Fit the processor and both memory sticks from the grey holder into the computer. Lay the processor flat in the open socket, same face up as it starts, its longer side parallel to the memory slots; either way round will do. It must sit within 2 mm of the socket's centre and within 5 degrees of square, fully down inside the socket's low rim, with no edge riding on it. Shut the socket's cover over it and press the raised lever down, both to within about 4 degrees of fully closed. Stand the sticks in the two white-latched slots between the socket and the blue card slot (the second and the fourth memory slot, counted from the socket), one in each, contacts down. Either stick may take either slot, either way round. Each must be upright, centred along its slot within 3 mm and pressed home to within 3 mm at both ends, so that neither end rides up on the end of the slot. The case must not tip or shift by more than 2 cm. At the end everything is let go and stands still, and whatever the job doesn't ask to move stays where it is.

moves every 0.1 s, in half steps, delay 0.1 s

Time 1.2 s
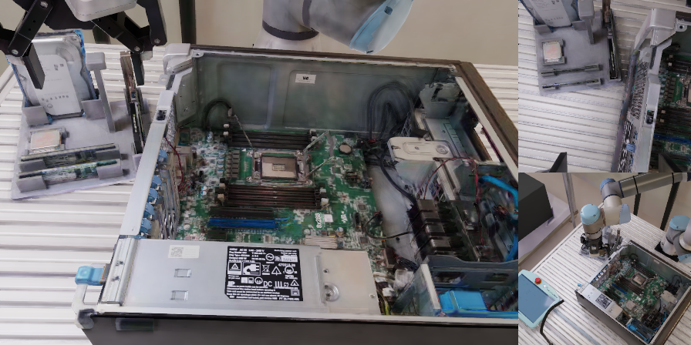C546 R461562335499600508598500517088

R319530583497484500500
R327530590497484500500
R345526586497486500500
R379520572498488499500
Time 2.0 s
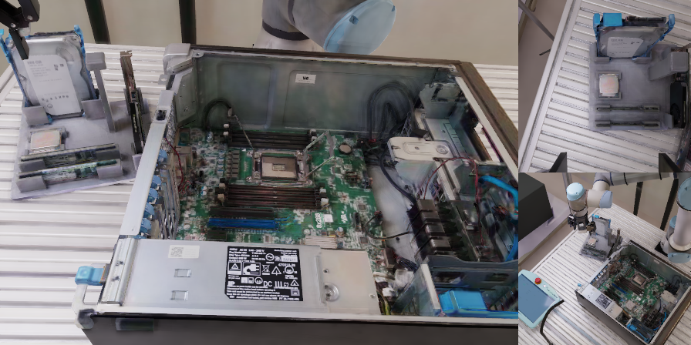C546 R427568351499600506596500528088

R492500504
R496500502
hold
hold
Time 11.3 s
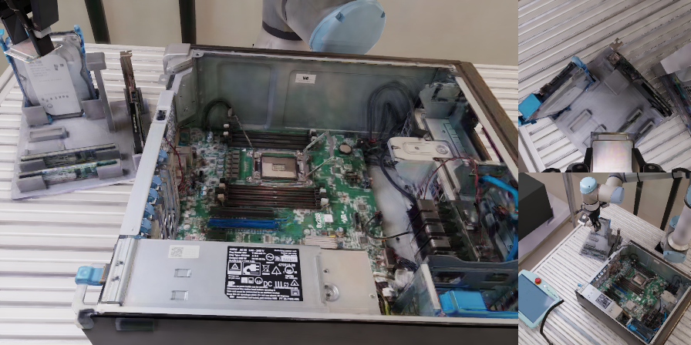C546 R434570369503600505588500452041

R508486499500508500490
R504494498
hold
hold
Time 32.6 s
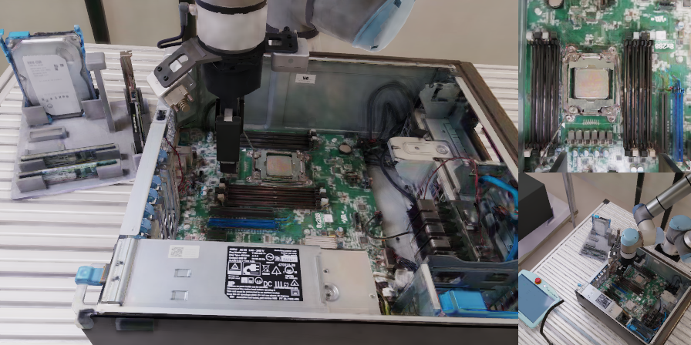C546 R497601355500600500499500400088

R476498514
R482498516
R489498520
R495500522
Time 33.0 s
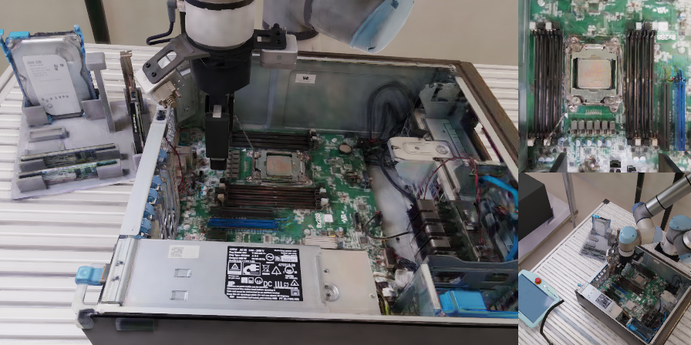C546 R494601356500600500499500400088

R502500520
R508500516
R518500512
R527498508
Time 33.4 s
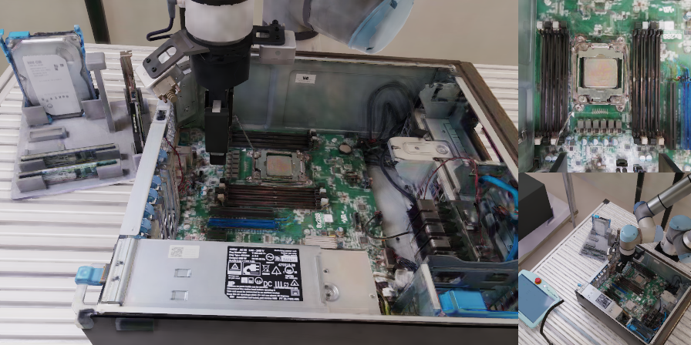C546 R494601358500600500499500400088

R535496505
R542494502
R534496502
R537496501
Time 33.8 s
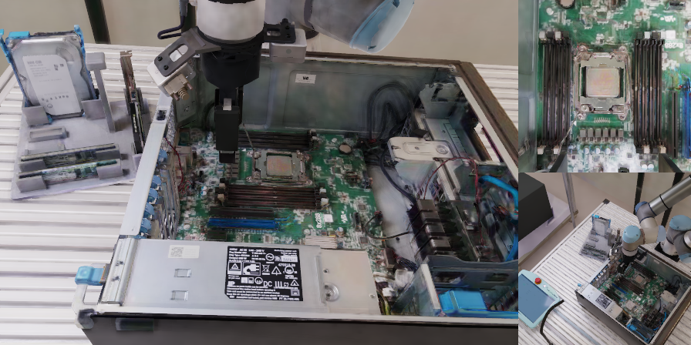C546 R498600359500600500499500400088

R540498501
R533498501
R537500501499502502500
R540500501497502500500
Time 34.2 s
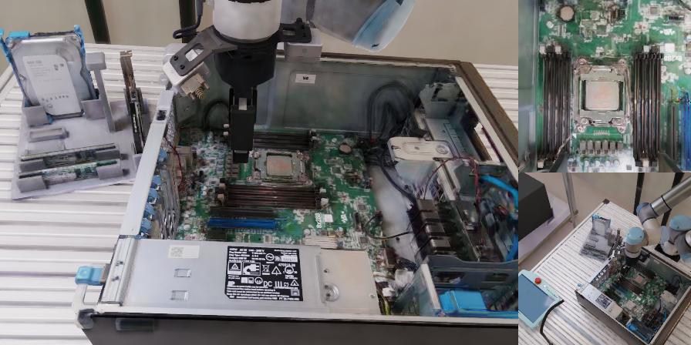C546 R502600359500600500499500400088

R532500502
R534502502
R537506501497500500500
R530506501
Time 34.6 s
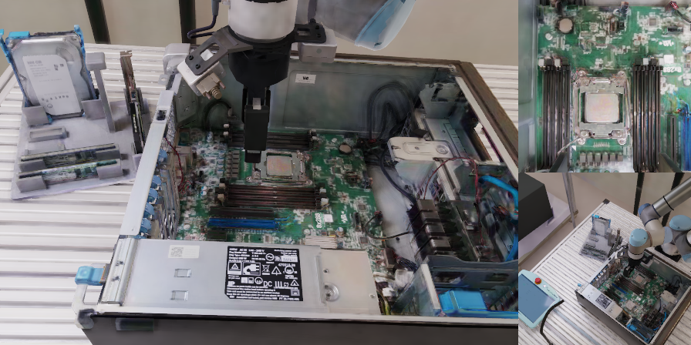C546 R506600359500600499498499400088

R533510501497500500500
R536514500494500501500
R528512500
R531518499
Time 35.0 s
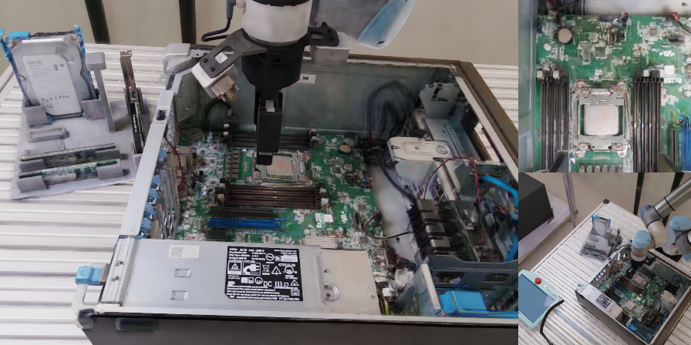C546 R511601359500600498498498400088

R533522501
R526518500
R527524501497500500500
R527528501
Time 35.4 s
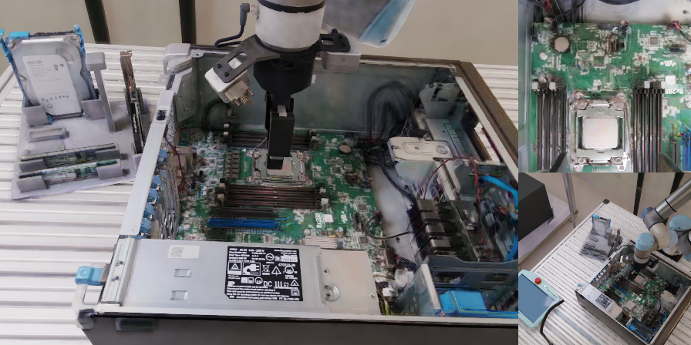C546 R514603358500600497498497400088

R522524502
R522528502
R520530501
R517528501
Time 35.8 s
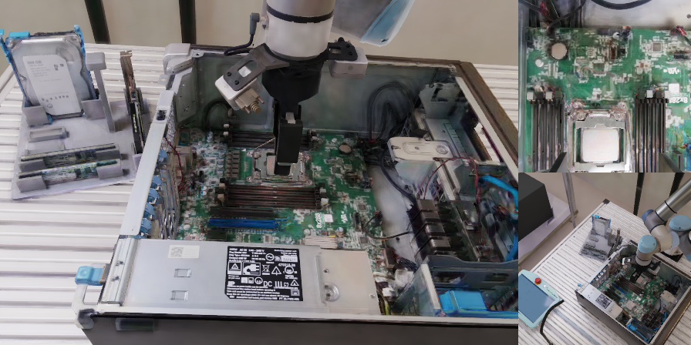C546 R517606358500600496498496400088

R514530501
R512530502
R510528503
R509526502
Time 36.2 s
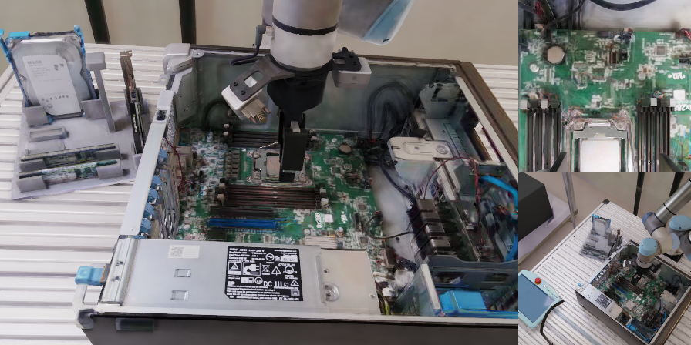C546 R518609358500600495498495400088

R506526502
R504522501
R503520502
R502514501
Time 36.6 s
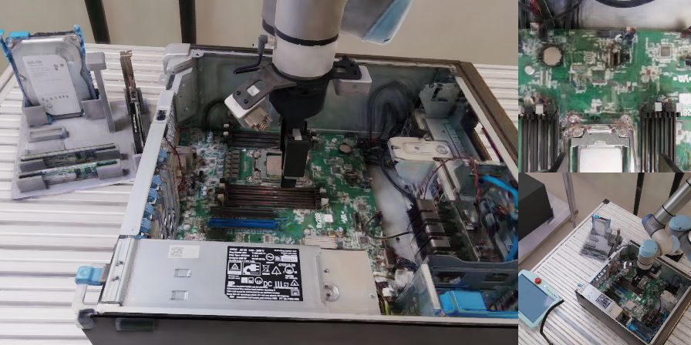C546 R519612358500600495498495400088

R500510503
R500506503
R500504503
R500494500
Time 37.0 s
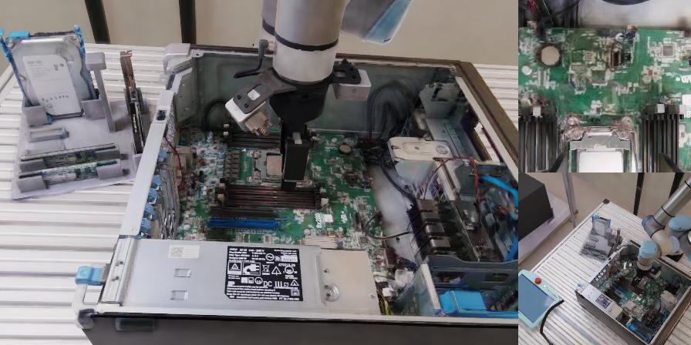C546 R519613358500600495498495400088

R500484500
R500472497
R499460494
R499464494
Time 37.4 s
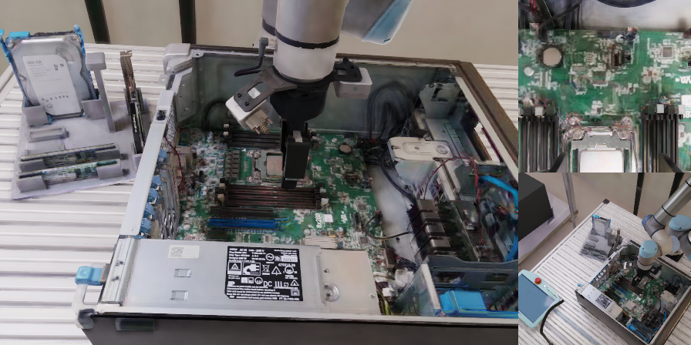C546 R519611358500600496498496400088

R500474497
R500484497
R498490499
R498494499
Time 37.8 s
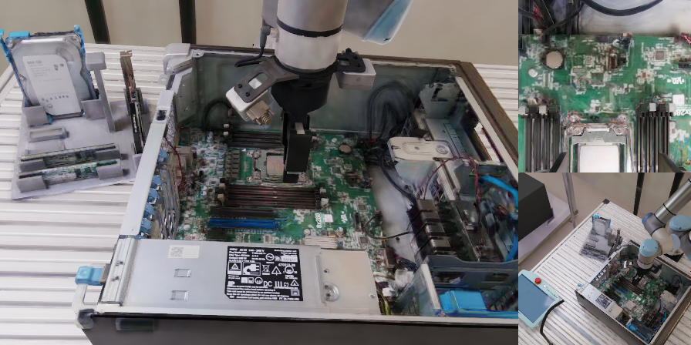C546 R519608358500600496498496400088

hold
hold
hold
R500488500506500499460
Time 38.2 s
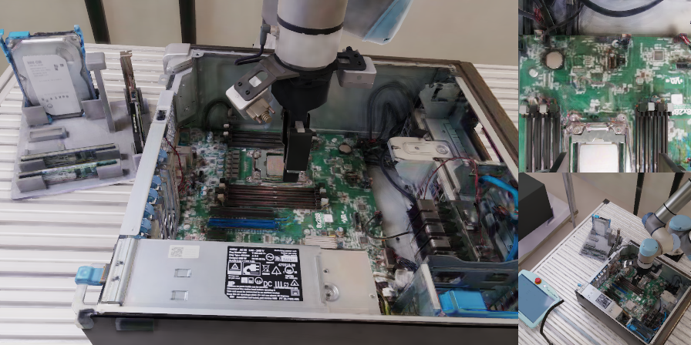C546 R519608358500600496498496400088

R499476502510500500460
R499478502510500500460
R502482501508500499490
R502490501506500499460
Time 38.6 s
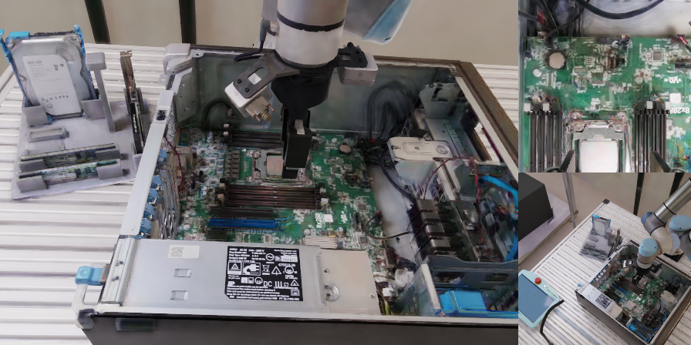C546 R519606358500600498498498400068

R502496501503500500460
R502498501501500498464
R500500500500500500464
R500500500500500500475
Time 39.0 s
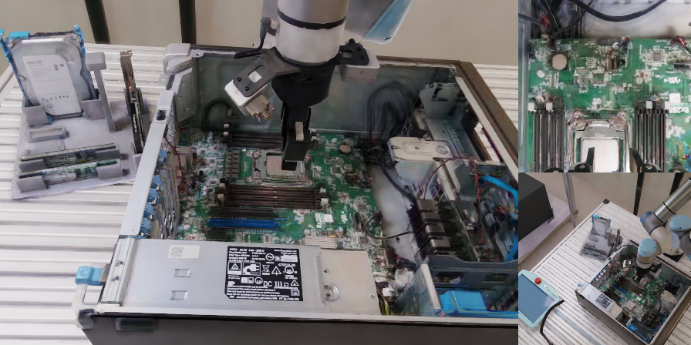C546 R519605358500600500498500400031

R500500500500500500488
hold
R497492498
R485468490
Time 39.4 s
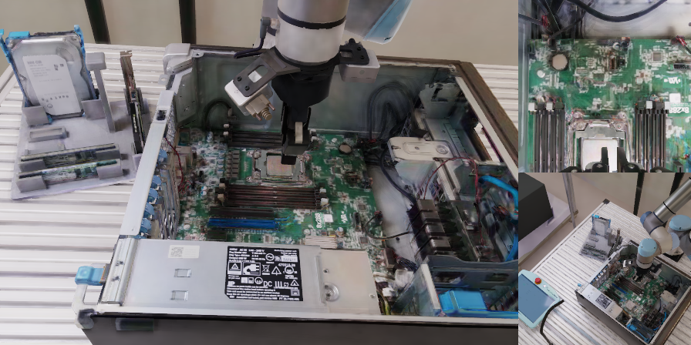C546 R519605358500600500498500400012

R470430484
R454388481
R444350486
R443326495
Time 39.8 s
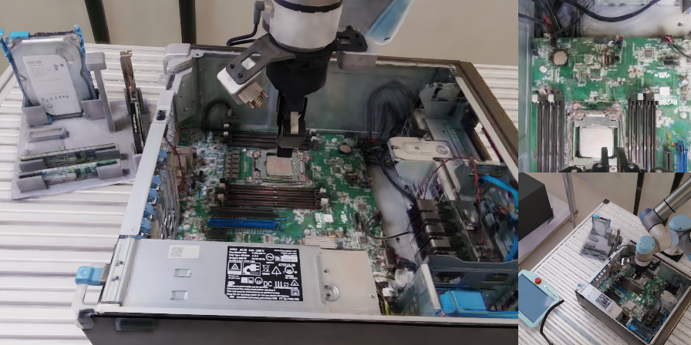C546 R516598356500600500499500400012

R448316507
R458328518
R471362520
R482406516
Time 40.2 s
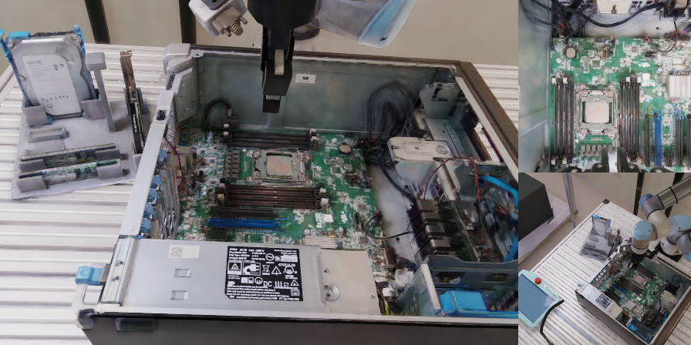C546 R510577356500600500499500400012

R490444513
R495470506
R498486503
R499494502
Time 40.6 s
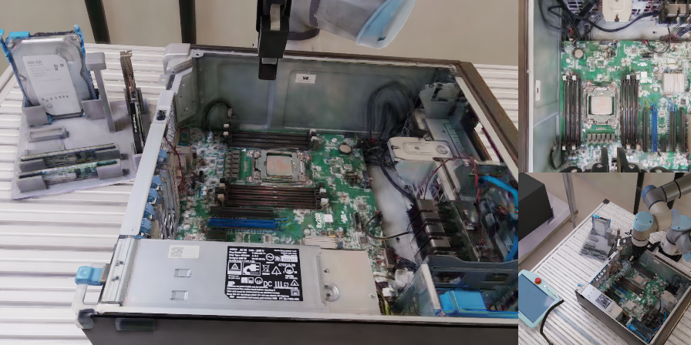C546 R508569358500600500499500400012

hold
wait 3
R490500497
R464496487500494500500
R423492475500488500500
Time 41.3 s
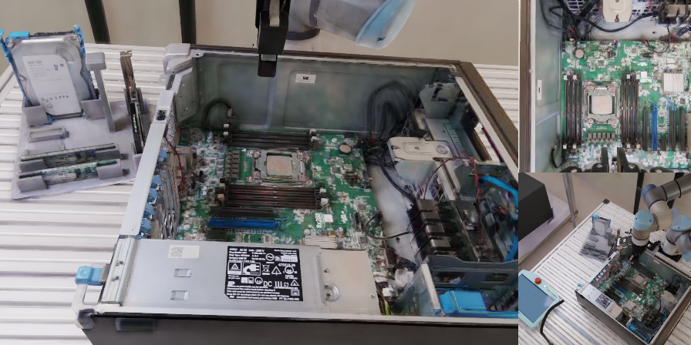C546 R508568358500600500499500400012

R375488462500482500500
R324488455500476500500
R280490455500470500500
R246494466500468500500
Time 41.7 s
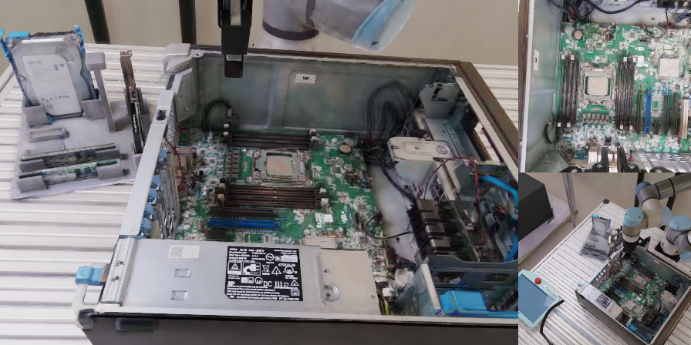C546 R495566354500600500505500400012

R294498479500474500500
R284504495500474500500
R286510509500474500500
R282514521500474500500
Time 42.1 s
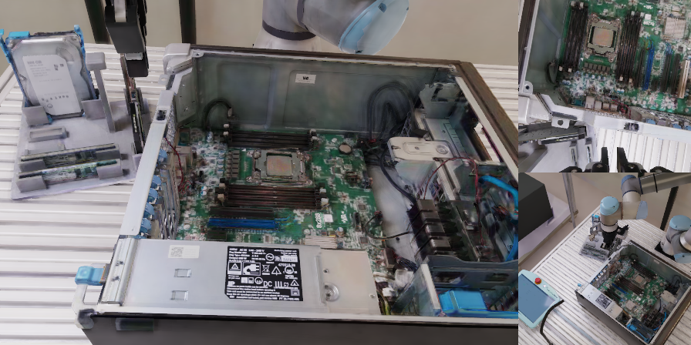C546 R468566351500600500517500401012

R297516527500476500500
R338514527500482500500
R391512521500488500500
R435508515500492500500
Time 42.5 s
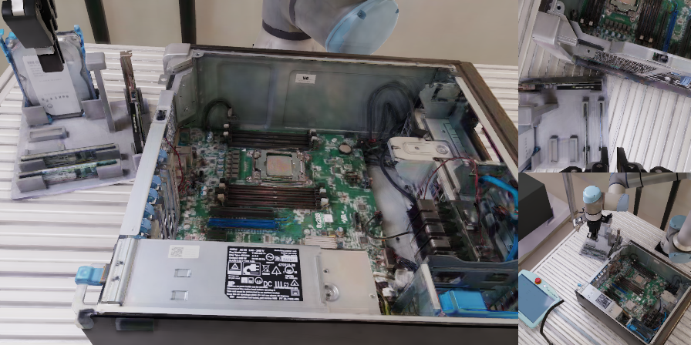C546 R444567353500600500527500404012

R467506507
R485504503
R492502501
R497502500
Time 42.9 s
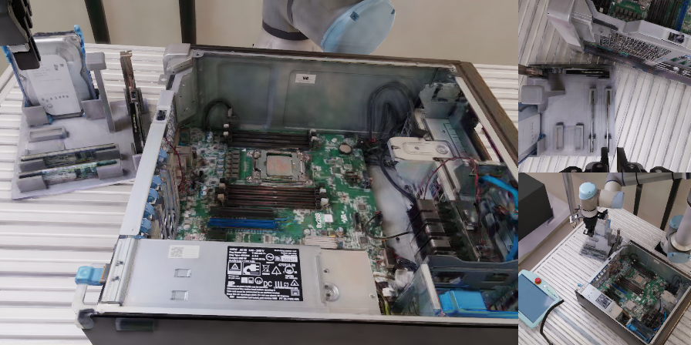C546 R439568355500600500529500404012

hold
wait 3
R497518498
R492566494
R487630490
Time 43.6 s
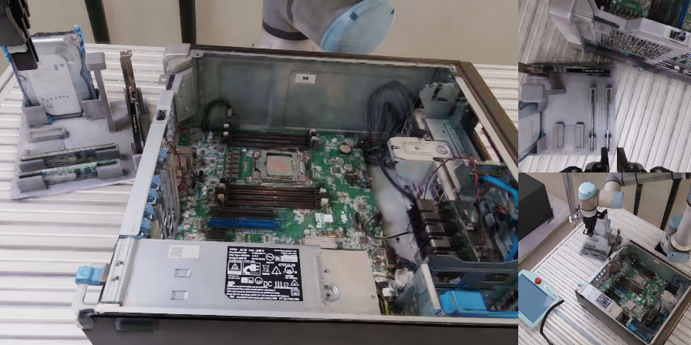C546 R438568354500600500529500404012

R491690493
R500726497
R512726504
R518688507
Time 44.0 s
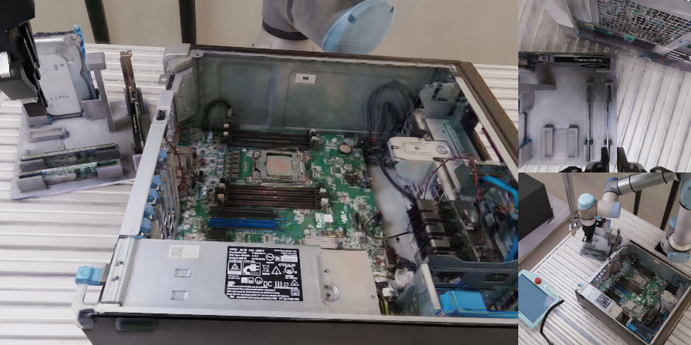C546 R436588353500600500529500404012

R518630507
R513580506
R510542503
R506520502
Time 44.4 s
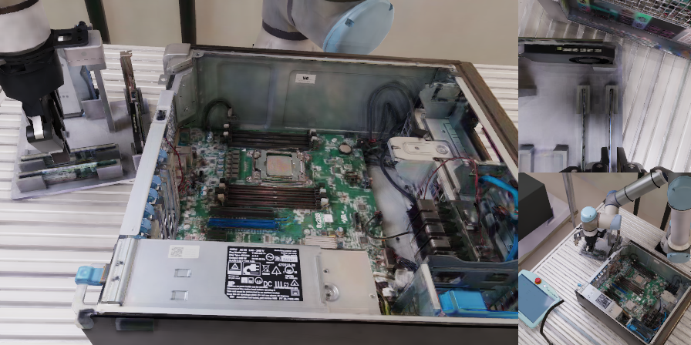C546 R438606354500600500529500404012

R504510501
R504504501
hold
hold
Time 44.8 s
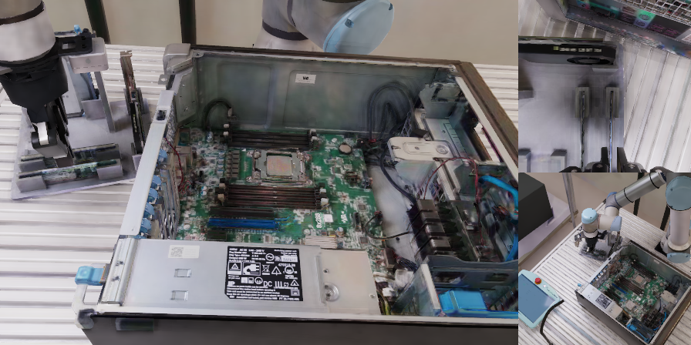C546 R438608354500600500529500404012

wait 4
R497508500
R497524500
R497534500
R500532500
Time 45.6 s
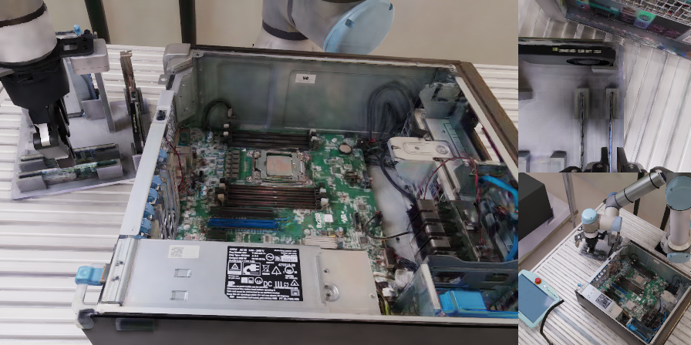C546 R438609354500600500529500404012

R500524500
R500516500
R500508500
R500506500
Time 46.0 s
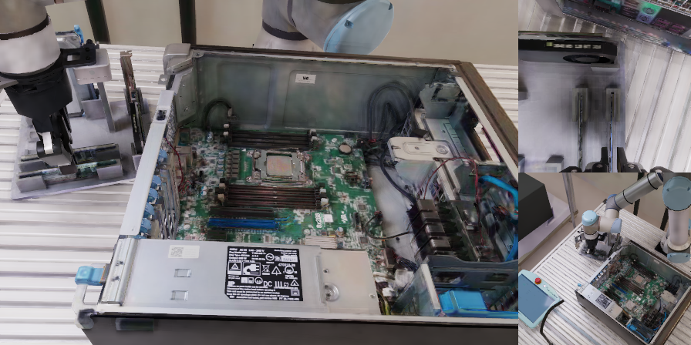C546 R438612354500600500529500404012

hold
hold
hold
hold
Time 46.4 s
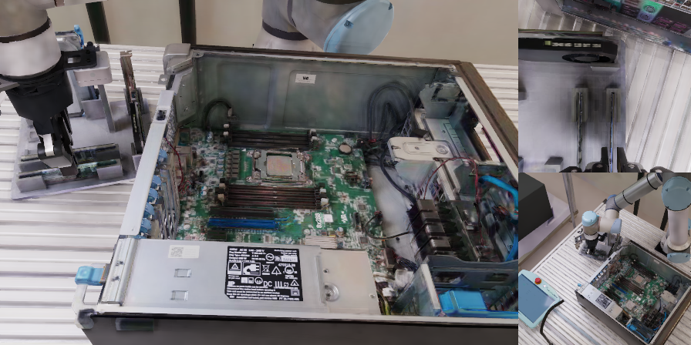C546 R438612354500600500529500404012

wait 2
R500498500500502500487
R500498500500502500487
R500498500500502500487
hold
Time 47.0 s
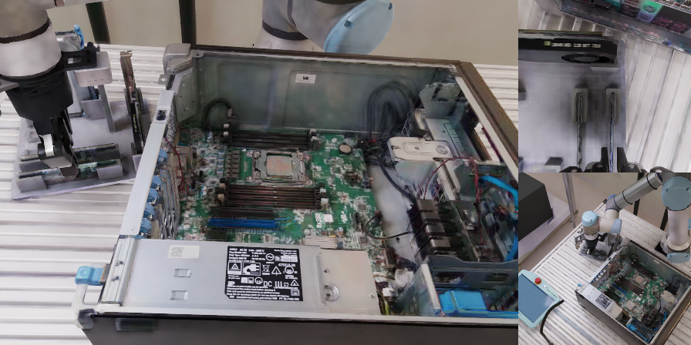C546 R439612354500600500529500404007

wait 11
R500488500
R500476500
R500478500
R502470501
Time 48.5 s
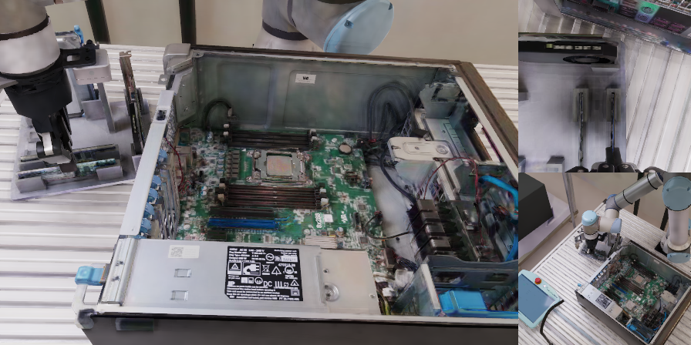C546 R438611354500600500528500404003

R502466501
R500470503
R500478503
R499486502
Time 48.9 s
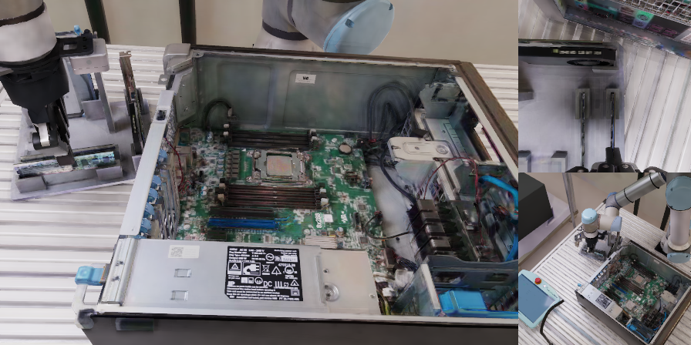C546 R438607354500600500528500404003

R499494502
hold
hold
hold
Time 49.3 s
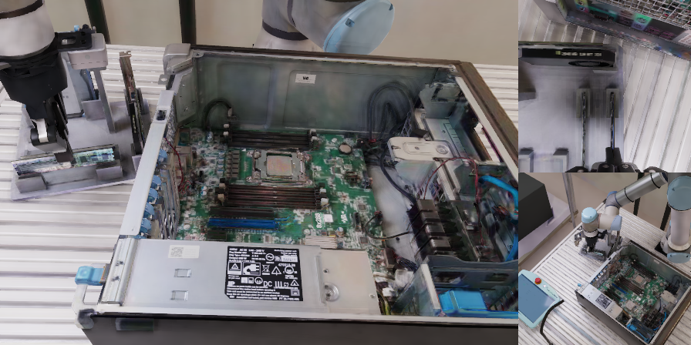C546 R438606354500600500528500404003

hold
R502482497
R510434487
R524368476
R546300468
R569256471
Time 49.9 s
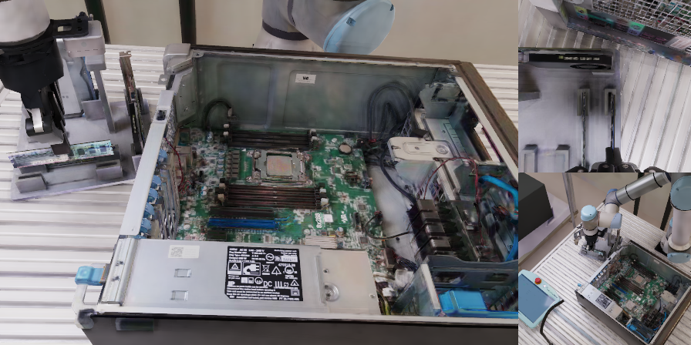C546 R439599353500600500528500404003

R562298480
R571304490
R564346497
R548390500
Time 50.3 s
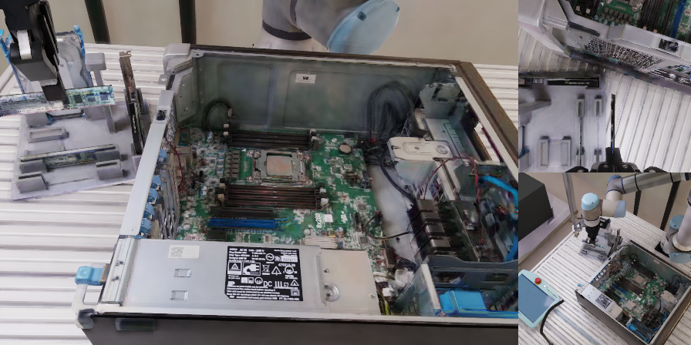C546 R447571350500600500528500404003

R533430501
R520462501
R511482499
R507492498
